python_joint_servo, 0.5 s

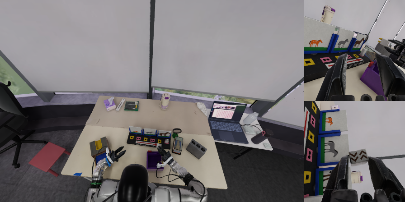R joints -14 -89 41 -26 -21 -9 -32, 278 -111 162, 71 71 1, 7 -8 99, 26. L joints 9 30 15 -20 -57 21 -49, 252 139 144, 66 -73 16, -72 -55 43, 39. Camera -56 -62 1019, 67 3 -74, 8 -100 3
right.servo_j([-0.247, -1.547, 0.708, -0.459, -0.362, -0.161, -0.554])
right.gripper.move(0.026)
left.servo_j([0.159, 0.530, 0.268, -0.349, -0.994, 0.373, -0.858])
left.gripper.move(0.039)

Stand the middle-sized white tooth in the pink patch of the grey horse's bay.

right.servo_j([-0.189, -1.487, 0.596, -0.872, 0.487, 0.351, -0.659])
right.gripper.move(0.000)
left.servo_j([0.148, 0.682, 0.375, -0.303, -0.746, 0.161, -0.998])
